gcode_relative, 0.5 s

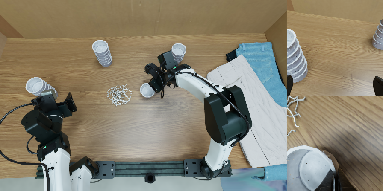R 396 -24 59, 16 45 -88, 74 -65 -20, 5. L 293 375 175, 90 20 -40, 22 -98 1, 90. Camera 75 32 801, 33 -2 -94, -2 -100 1

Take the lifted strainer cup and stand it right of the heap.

T1 G91 G1 X-0.2 Y-0.3 Z-0.1 A0.0 B0.0 C0.2 S0.0
T2 G91 G1 X24.6 Y66.9 Z1.4 A0.1 B0.4 C12.7 S91.2
